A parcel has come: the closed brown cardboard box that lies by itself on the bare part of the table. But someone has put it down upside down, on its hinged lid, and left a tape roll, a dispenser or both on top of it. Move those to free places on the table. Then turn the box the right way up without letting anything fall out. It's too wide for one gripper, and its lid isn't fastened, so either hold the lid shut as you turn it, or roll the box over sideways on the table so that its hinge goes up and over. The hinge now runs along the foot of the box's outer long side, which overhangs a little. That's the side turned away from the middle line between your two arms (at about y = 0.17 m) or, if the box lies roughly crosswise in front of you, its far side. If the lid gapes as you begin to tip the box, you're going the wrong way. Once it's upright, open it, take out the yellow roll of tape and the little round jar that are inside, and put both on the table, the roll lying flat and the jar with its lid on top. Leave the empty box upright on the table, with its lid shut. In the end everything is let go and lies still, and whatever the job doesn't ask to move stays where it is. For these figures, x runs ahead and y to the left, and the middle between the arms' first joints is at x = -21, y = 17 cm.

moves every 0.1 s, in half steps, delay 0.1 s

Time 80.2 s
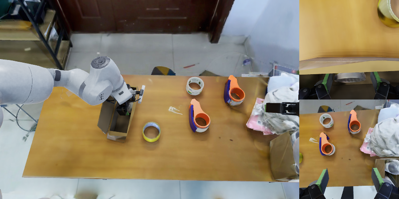C562 R602644321499589546600503497087e586599172 L476731365521598497484500401078e400598295

L503510504
L502506502500500500460
L500502500500500500460
L498500500500500500460
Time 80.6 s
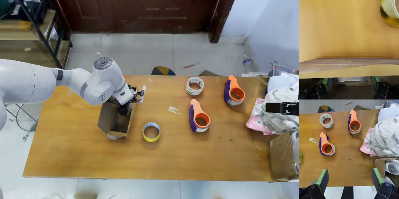C562 R602644321499589546600503497087e586599172 L477732365520598497484500401069e400599296

L498498500500500500460
L498498498500500500460
L500498498500500500460
hold
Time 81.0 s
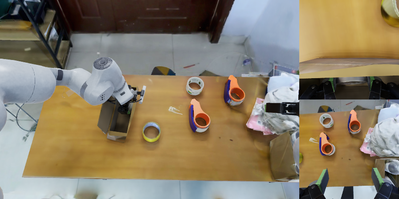C562 R602644321499589546600503497087e586599172 L477732365520598497484500401060e400599295

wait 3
L500466498
L500434498
L498388498
L491354496
L484334491
L479330487499502506490
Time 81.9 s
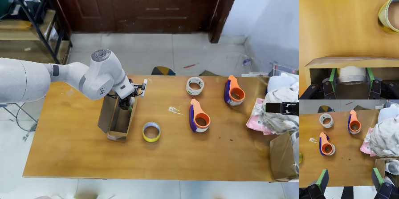C562 R602644321499589546600503497087e586599172 L479719367522597497485501401060e399594291

L482344469500504510490
L487358453500506512490
L495408430505510526490
L496452411509512539490
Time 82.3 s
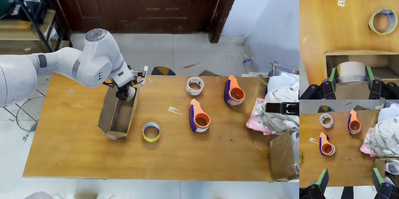C562 R602644321499589546600503497087e586599172 L480696365520598498485501401060e402584277

L499496396512512545490
L498520389513510547490
L491526406512508543490
L486528413514508544490
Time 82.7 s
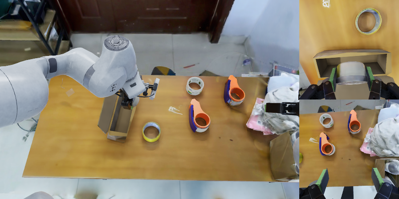C562 R602644321499589546600503497087e586599172 L484693352503600501477502403060e412578266

L487526417514508544490
L488524425511508539490
L492524420511508539490
L493524418513510540490
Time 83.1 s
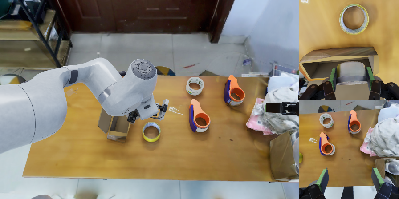C562 R602644321499589546600503497087e586599172 L486698339485599507473503404060e419576260

L493522426513508536490
L499524419511510537490
L503526416509510539490
L502528424506508533490
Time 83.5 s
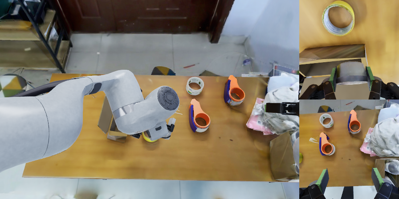C562 R602644321499589546600503497087e586599172 L486700328467593516467505406060e422577260

L508536419504508534490
L510542421504508536490
L510536433502508532490
L515552438501506528490
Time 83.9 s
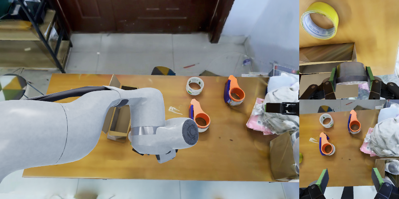C562 R602644321499589546600503497087e586599172 L487703317454585523463505407060e425579264

L514564445501506528490
L506554464498504521490
L503568473495502515490
L501578486496500509490
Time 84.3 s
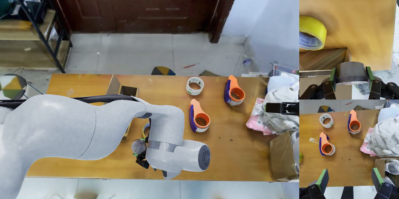C562 R602644321499589546600503497087e586599172 L490712308444578528459503409060e433586275

L497570494495498507490
L497572494495498505490
L501570494
L503564495
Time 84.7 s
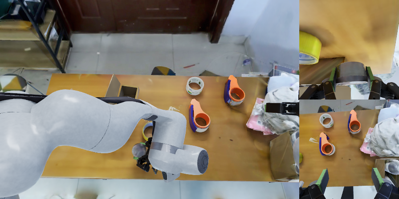C562 R602644321499589546600503497087e586599172 L489722307442577527459501409060e437592282

L503546495
L503538495
L503532495
L504530497
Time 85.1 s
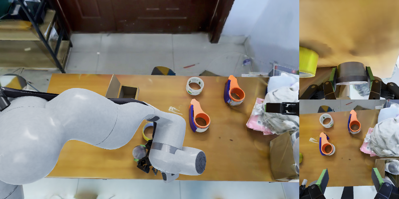C562 R602644321499589546600503497087e586599172 L489730307441577526460501408060e440597286

L503528495
L503524495
L501522496
L501522496
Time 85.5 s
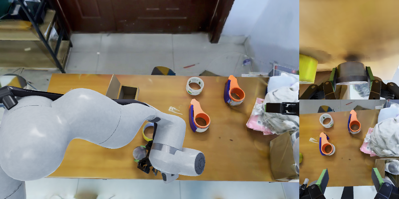C562 R602644321499589546600503497087e586599172 L489733307441577526460501408060e441599288

L501524496
L501522496
L501518496
L501512496
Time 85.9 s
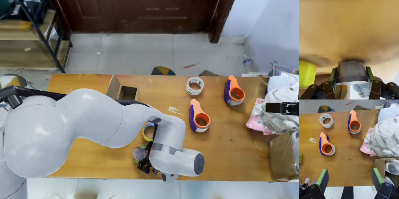C562 R602644321499589546600503497087e586599172 L489736307441577526460501408060e442600289

L501508496
L501508496
L501508496
L501508496
L501508496
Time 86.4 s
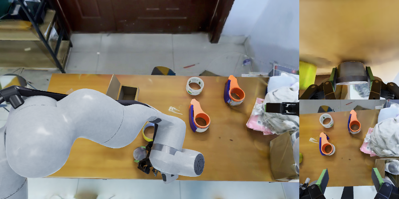C562 R602644321499589546600503497087e586599172 L489736307441577527460501408060e443601289

L501508496
L501508496
L501508496
L501508496498502500519
L501508496498502500519
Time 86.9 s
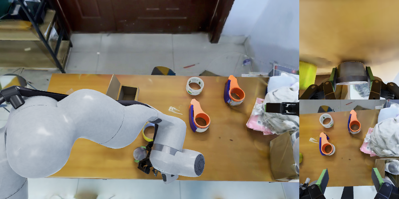C562 R602644321499589546600503497087e586599172 L490736307441576527460501409060e443601289

L501508496498502500519
L499506496498502500512
hold
hold
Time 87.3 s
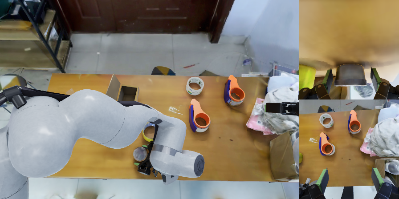C562 R602644321499589546600503497087e586599172 L490737306441576527459500409079e443601289

L500496502
L500496502
L500496500
L498496500
L498496500
L513466494
L526434489
L528392495498498498508
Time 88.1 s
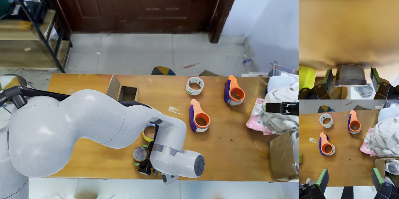C562 R602644321499589546600503497087e586599172 L491737306442577527459500409079e443601289

L519356503497496496508
L478352537495492485508
L439362566491488475500
L411392579491486473500
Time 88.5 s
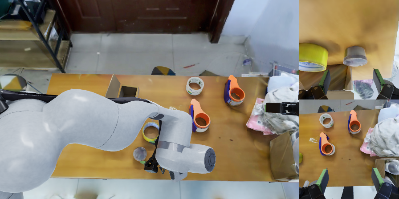C562 R602644321499589546600503497087e586599172 L497721308446581524460501409087e439593282

L394422576491486475500
L395442562494488479500
L422464528497490486500
L429464525498492488500
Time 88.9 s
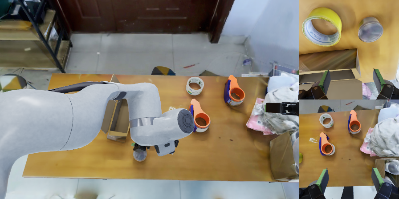C562 R602644321499589546600503497087e586599172 L487708322458589517465501406087e426581268

L434462526497490486500
L430456539497490482500
L435462536499492486500
L429460544500490488500
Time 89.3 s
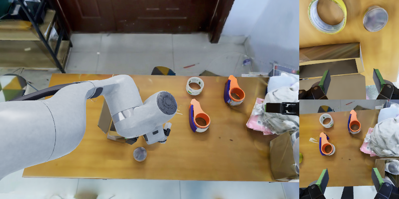C562 R602644321499589546600503497087e586599172 L481703328466593512469501405087e424576257

L429462544499490486500
L425460548497488482500
L436468538497490486500
L434468540497490484500
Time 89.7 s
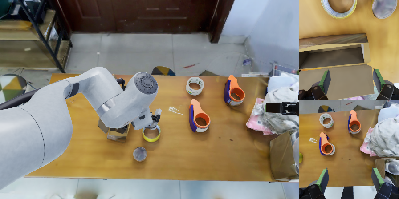C562 R602644321499589546600503497087e586599172 L473697336473596510472502404087e424574249

L438468540495488483500
L433464547494488479500
L444470537495490485500
L447464542495490483500
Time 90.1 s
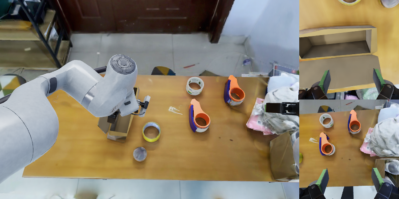C562 R602644321499589546600503497087e586599172 L465693344481598507476502403087e424574246

L449462546494488481500
L447456552492488477500
L453464541492488481500
L443480535491490483500
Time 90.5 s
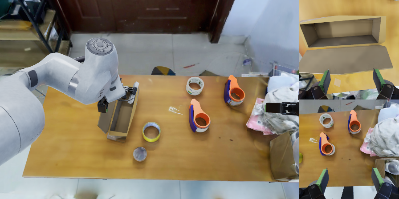C562 R602644321499589546600503497087e586599172 L458687352490599505479503402087e422574247

L436498530491490485500
L432508529489492484500
L447540522489492486500
L466570514492494487500
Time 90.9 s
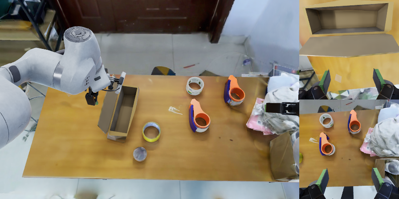C562 R602644321499589546600503497087e586599172 L447685358494600504483503402087e420574248

L487584506492496489500
L526578495495498493500
L550564487495498497500
L552542486
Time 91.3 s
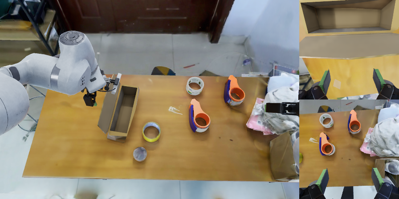C562 R602644321499589546600503497087e586599172 L447694360499600501483501401087e417575255

L570526481
L578514482
L565508486
L571520489
